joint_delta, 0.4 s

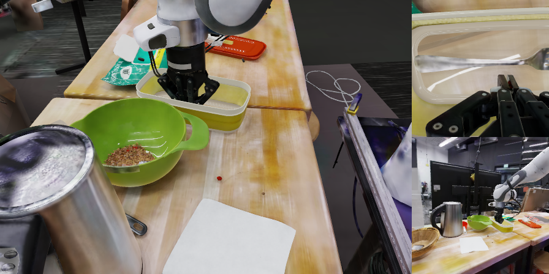R joints 22 3 -23 -127 2 128 -74, 525 -7 18, -3 0 -100, -95 31 3, 5. Camera 456 563 439, 5 -76 -65, -100 -6 0

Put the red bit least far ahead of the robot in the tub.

R499491499479502531496518
